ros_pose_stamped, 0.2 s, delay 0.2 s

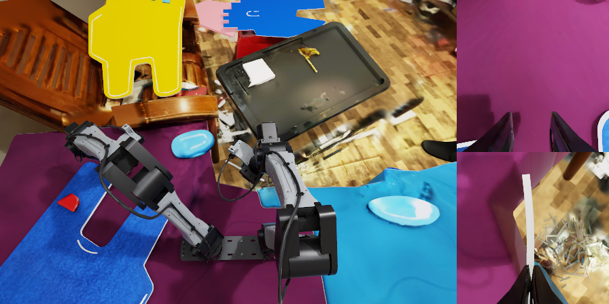R 237 -24 83, 23 34 -91, 81 -58 -1, 5. L 285 373 83, 27 -18 -95, -59 -81 -2, 31. Camera -104 29 838, 48 1 -88, -2 -100 -2
right_pose: {position: {x: 0.2370, y: -0.0239, z: 0.0829}, orientation: {x: -0.871, y: -0.444, z: -0.183, w: 0.101}}
right_gripper: {position: 0.0045}
left_pose: {position: {x: 0.2854, y: 0.3734, z: 0.0825}, orientation: {x: 0.937, y: -0.309, z: 0.158, w: 0.042}}
left_gripper: {position: 0.0314}

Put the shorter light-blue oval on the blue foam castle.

right_pose: {position: {x: 0.2015, y: 0.0361, z: 0.0788}, orientation: {x: -0.797, y: -0.565, z: -0.171, w: 0.127}}
right_gripper: {position: 0.0000}
left_pose: {position: {x: 0.3289, y: 0.3212, z: 0.0774}, orientation: {x: 0.862, y: -0.474, z: 0.156, w: 0.091}}
left_gripper: {position: 0.0322}
